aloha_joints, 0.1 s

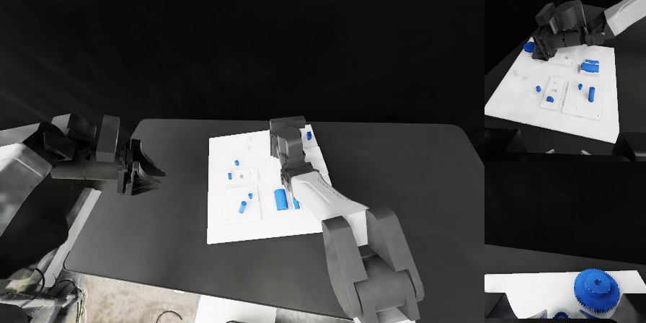R joints 19 145 104 21 8 4, 641 -43 20, 93 18 -33, 18 -98 -2, 37. L joints 16 108 100 -75 56 80, 389 243 177, 30 -78 -56, -93 -37 2, 31. Camera 188 -39 598, 53 17 -83, 13 -98 -12
[0.286, 1.885, 1.752, -1.313, 0.978, 1.399, 0.42, 0.340, 2.526, 1.810, 0.374, 0.142, 0.076, 0.50]

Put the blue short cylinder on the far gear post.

[0.286, 1.885, 1.752, -1.313, 0.978, 1.399, 0.43, 0.343, 2.535, 1.807, 0.374, 0.138, 0.069, 0.50]
